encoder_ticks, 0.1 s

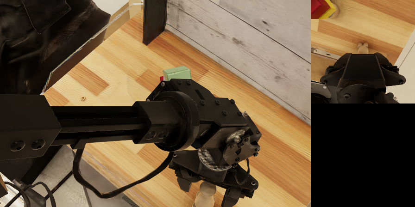R joints -20 -1 40 3 51 -41, 221 -93 75, 0 1 -100, 30 -96 0, 41. Camera 15 -179 637, 40 32 -86, 63 -78 0
1816,2033,2506,2082,2624,1586,41

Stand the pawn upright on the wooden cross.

1816,2031,2504,2082,2627,1580,42
